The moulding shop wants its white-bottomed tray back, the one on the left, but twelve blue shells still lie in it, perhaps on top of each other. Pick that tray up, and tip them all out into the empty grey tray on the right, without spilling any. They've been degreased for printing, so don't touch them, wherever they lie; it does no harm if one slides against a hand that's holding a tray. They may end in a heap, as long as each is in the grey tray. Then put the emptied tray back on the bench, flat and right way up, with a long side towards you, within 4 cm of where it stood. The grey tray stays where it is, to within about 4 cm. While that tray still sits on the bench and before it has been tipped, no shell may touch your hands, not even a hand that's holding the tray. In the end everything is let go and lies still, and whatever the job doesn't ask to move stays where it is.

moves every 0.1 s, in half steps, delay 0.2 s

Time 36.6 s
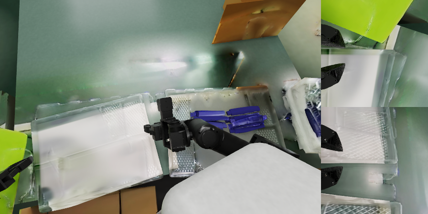C569 R486698304463585538592528528031e590650256 L355698267502579562591474531032e392573200

hold
hold
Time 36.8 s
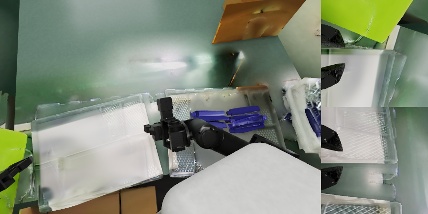C569 R486698304463585538592528528031e590650256 L355698267502579562591474531032e392573200

done
